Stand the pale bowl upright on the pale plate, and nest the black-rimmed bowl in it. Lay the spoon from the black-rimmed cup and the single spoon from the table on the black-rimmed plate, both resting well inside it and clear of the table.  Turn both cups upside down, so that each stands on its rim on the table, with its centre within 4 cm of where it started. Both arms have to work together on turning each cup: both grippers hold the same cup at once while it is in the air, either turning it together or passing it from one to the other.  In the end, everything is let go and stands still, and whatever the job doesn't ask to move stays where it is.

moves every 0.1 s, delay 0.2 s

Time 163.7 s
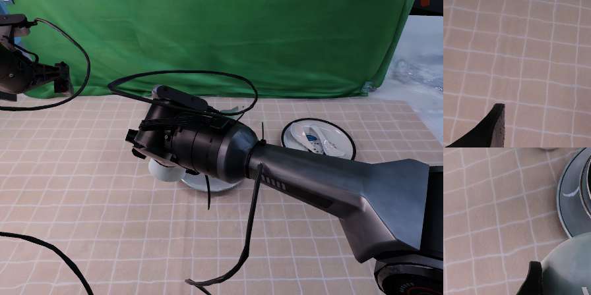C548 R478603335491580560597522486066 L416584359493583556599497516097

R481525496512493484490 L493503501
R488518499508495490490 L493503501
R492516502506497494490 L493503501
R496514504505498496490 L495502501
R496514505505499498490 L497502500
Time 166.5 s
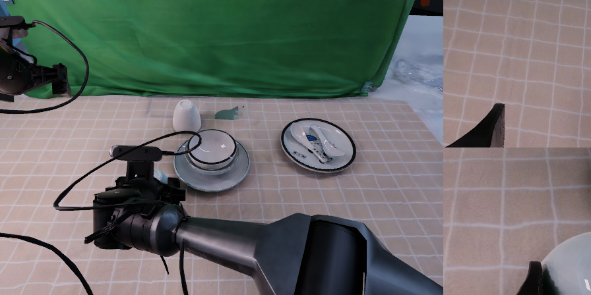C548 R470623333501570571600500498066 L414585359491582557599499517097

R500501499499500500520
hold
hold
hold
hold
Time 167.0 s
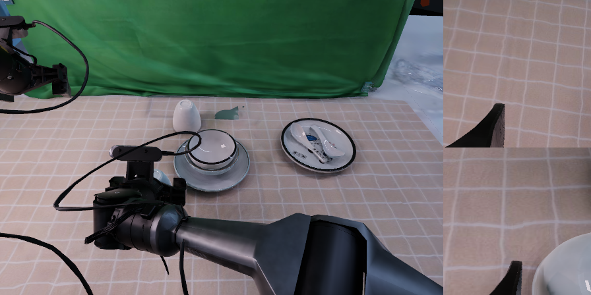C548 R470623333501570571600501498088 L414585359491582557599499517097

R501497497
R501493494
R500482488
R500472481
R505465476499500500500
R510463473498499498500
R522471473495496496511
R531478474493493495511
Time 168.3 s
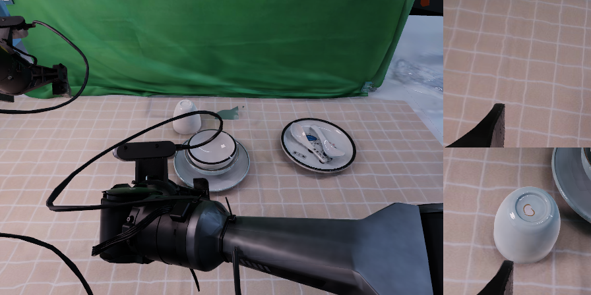C548 R482608316499578563599494509099 L414585359491582557599499517097

R529495489494492499500
R532495487494491499500
R538495484493489499500
R528495488495492499500
R528495488496492500500
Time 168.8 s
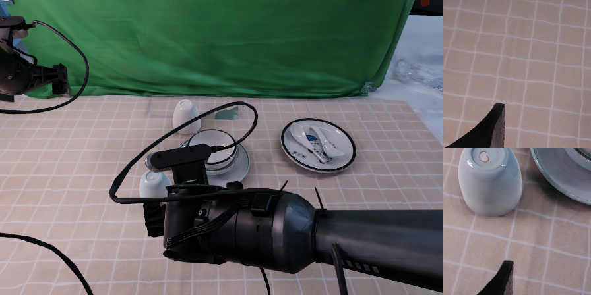C548 R496606310494584554597492523099 L414585359491582557599499517097

R531495486496491501500
R538495483496490501500
R528495488497492501500
R528495488498492502500
R531495486498491503500
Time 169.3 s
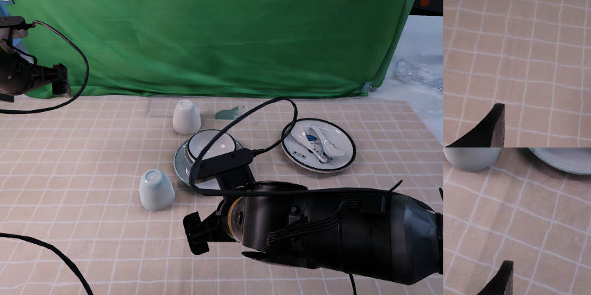C548 R509604303488587548593494535099 L414585359491582557599499517097

R537495483498490503500
R528496488499492502500
R527495488500492502500
R531495486501492503500
R537494483501491504500
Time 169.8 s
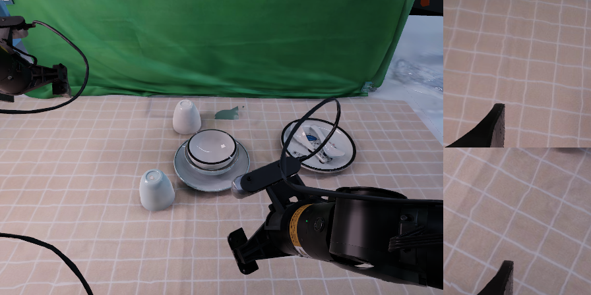C548 R521603298481587544589496545099 L414585359491582557599499517097

R527496487500493503500
R525496488501493503500
R524495489502493503500
R525495489503493503500
R521496490502494503500
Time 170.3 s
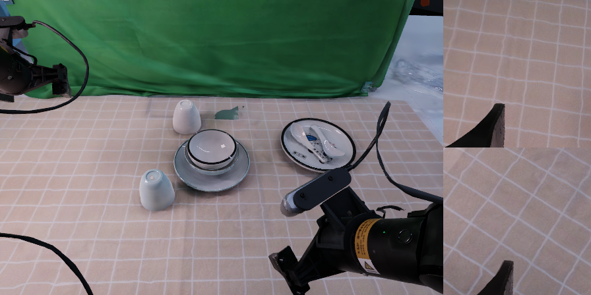C548 R534601292473586543584499554099 L414585359491582557599499517097

R516496492502496503500
R513496494502497503500
R511497495502498502500
R509498496
R508499496501498501500
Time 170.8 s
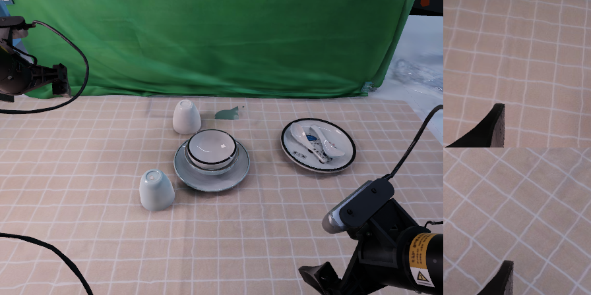C548 R542600288467584543580500560099 L414585359491582557599499517097

R509499496
R509499495500498501500
R508499495
R505500497
R503500498
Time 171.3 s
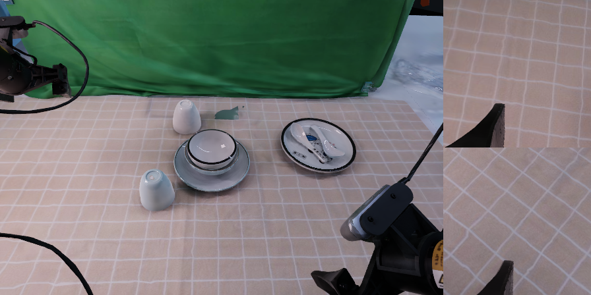C548 R545599287465583544578500563099 L414585359491582557599499517097

R502500499
hold
hold
hold
hold
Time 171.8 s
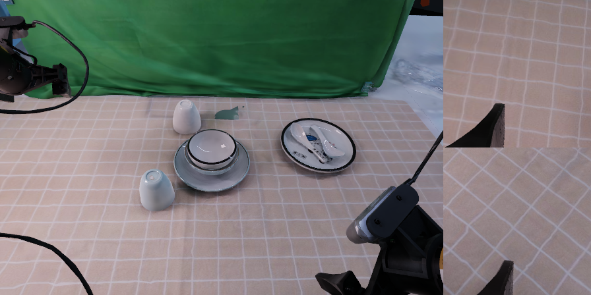C548 R546599286465583543577500563099 L414585359491582557599499517097

hold
hold
hold
hold
hold
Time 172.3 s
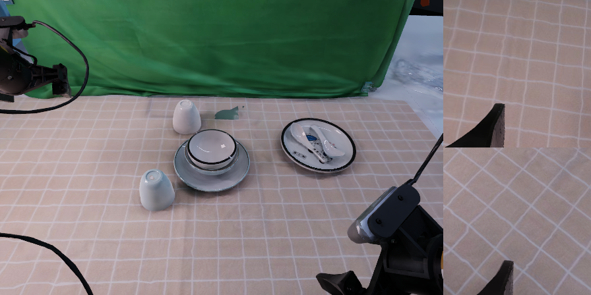C548 R546599286465583543578501563099 L414585359491582557599499517097

hold
hold
hold
hold
hold
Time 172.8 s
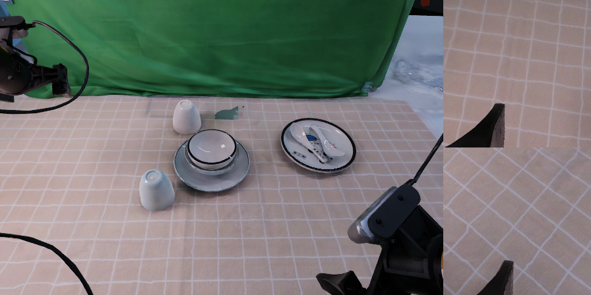C548 R546599286465583543578501563099 L414585359491582557599499517097

done
